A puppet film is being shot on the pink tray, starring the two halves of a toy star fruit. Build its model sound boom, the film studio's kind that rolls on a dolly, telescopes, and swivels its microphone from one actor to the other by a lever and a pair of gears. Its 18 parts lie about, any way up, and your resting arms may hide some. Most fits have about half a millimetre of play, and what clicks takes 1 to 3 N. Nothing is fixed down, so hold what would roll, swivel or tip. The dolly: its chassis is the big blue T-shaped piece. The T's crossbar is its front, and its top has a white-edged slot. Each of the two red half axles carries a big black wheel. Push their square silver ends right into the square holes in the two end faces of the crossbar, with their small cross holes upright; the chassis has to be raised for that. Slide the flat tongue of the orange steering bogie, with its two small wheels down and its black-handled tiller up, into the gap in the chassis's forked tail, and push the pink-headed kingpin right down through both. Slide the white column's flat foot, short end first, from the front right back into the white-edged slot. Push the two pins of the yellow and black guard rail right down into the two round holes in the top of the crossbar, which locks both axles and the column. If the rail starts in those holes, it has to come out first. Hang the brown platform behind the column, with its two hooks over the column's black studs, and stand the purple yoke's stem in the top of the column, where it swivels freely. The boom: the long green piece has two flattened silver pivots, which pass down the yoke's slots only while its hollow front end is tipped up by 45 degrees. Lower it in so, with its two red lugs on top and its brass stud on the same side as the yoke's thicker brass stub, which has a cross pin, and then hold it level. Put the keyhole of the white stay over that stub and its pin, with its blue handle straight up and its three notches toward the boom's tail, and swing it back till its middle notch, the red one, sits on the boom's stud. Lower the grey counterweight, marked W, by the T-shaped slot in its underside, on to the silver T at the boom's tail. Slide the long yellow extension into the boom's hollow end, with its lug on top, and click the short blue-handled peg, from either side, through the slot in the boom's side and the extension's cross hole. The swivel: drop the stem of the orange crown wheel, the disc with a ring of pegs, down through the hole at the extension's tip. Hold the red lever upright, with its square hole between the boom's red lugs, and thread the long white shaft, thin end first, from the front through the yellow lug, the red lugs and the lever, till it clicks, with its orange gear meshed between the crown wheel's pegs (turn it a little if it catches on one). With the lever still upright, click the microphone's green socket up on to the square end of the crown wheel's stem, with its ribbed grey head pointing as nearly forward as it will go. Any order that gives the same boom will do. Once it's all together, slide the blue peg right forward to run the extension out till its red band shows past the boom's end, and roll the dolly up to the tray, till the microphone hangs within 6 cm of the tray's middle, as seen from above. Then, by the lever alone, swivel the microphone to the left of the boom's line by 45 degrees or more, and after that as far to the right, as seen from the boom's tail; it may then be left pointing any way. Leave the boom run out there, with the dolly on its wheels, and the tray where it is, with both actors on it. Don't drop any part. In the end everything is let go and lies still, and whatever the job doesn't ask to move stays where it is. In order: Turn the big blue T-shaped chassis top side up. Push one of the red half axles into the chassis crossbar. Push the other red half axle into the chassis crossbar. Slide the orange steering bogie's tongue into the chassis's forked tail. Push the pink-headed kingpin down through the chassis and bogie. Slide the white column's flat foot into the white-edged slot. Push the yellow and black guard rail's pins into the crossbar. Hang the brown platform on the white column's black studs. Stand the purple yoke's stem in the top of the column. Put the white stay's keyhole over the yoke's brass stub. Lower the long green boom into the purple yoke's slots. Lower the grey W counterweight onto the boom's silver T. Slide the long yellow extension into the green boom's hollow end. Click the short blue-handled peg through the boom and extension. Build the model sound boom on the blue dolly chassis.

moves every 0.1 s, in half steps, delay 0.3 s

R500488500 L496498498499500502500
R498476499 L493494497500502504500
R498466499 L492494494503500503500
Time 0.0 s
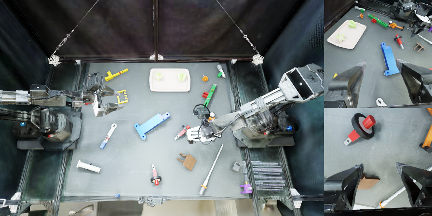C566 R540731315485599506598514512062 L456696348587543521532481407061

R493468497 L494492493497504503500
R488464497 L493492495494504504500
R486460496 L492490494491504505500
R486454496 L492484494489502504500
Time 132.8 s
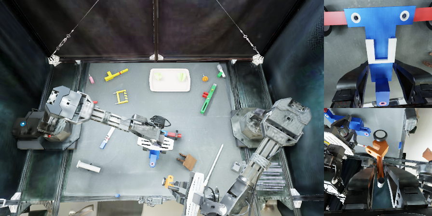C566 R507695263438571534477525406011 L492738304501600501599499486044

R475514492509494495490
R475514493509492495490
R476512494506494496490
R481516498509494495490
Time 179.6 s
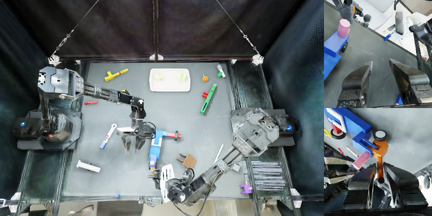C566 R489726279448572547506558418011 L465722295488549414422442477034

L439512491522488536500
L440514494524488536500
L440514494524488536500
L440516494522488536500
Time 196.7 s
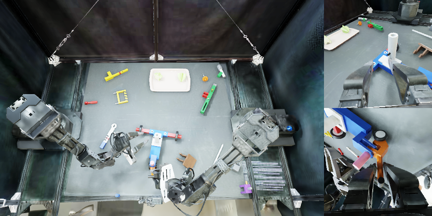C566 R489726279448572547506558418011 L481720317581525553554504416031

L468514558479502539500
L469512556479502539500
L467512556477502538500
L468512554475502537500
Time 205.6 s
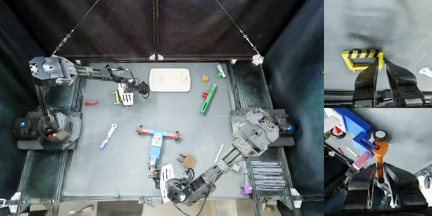C566 R489726279448572547506558418011 L445741368474596493526500404008

L513482506502500494494
L513482506502500494494
L513484506502500494494
L509488504
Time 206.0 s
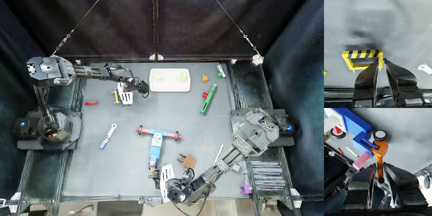C566 R489726279448572547506558418011 L444739368473596492526500404008

L506492502
L502496501
hold
hold
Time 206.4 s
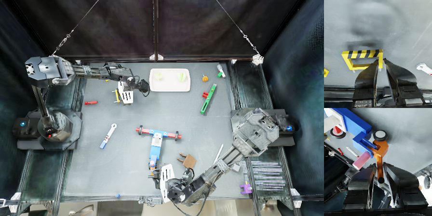C566 R489726279448572547506558418011 L446738368475597493526500404008

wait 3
L506486496
L510474491
L516474483495504496494
L521480476493510491494
L526486470486520483494
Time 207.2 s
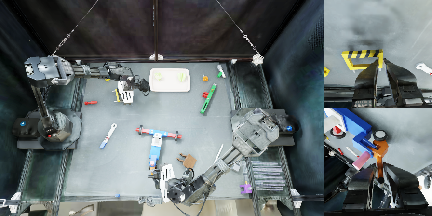C566 R489726279448572547506558418011 L446736369476597493527500404008

L527488468481526479494
L527490468478528475494
L522494468475526476494
L520496469475526476494
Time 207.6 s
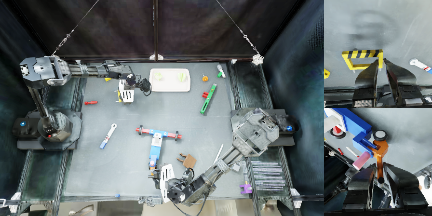C566 R489726279448572547506558418011 L450732366482598489519493402008

L519496471475524476494
L520498469475526476494
L518498469475526476494
L519498467475524476494
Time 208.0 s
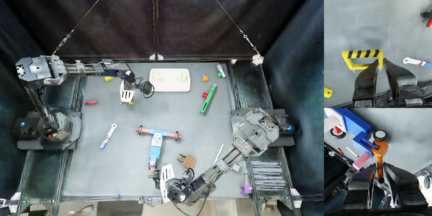C566 R489726279448572547506558418011 L455730361494597478498478402008

L519498467475524478494
L519498467475526478494
L521500467473526477494
L522502470472526479494
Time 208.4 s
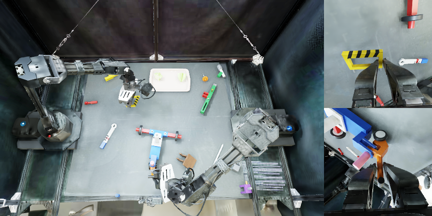C566 R489726279448572547506558418011 L460729357505594465476467409008

L523500471472524479494
L523500471475526478494
L523500471473526477494
L524500469472526479494
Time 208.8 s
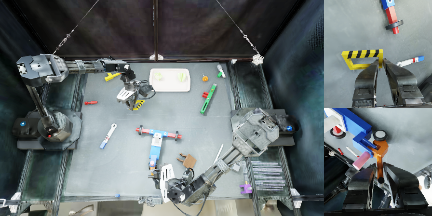C566 R489726279448572547506558418011 L464727352511587451455460420008

L524500469472526479494
L524500469473526477494
L524498469473526477494
L522498468472526479494
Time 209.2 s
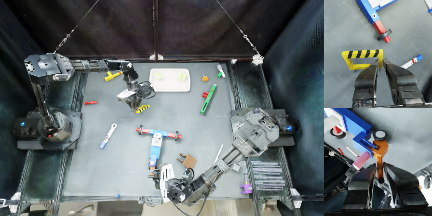C566 R489726279448572547506558418011 L467726348513578439438459433008

L524498469470528478494
L524498469470528478494
L523496466473528477494
L521496466473528477494
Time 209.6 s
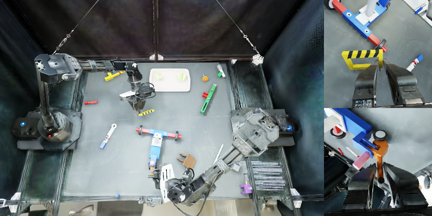C566 R489726279448572547506558418011 L472725343512565425420462454008

L524496465473530477494
L524496460470530478494
L524496460470530478494
L521494461473530477494
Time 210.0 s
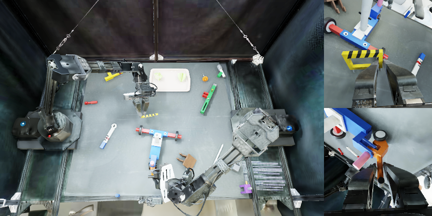C566 R489726279448572547506558418011 L476723339507553415409470473008

L523496462473530477494
L523496462473530477494
L522496464473530477494
L520500465477524483494
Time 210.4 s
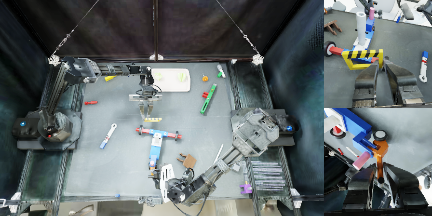C566 R489726279448572547506558418011 L481722335499540408402482494008

L519500467482518490494
L515502471487512494494
L510502478491508496494
L507508483492504499494
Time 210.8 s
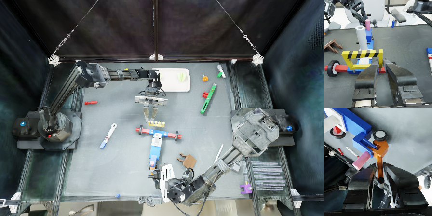C566 R489726279448572547506558418011 L485721330488529405401495511007

L504514486496502500494
L504518486
L504520486
L502518486
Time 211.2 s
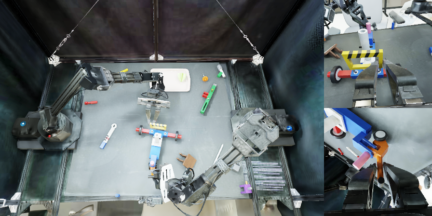C566 R489726279448572547506558418011 L487721328486526405401499514007

L501512487
L499508487
L498506488
L499504491
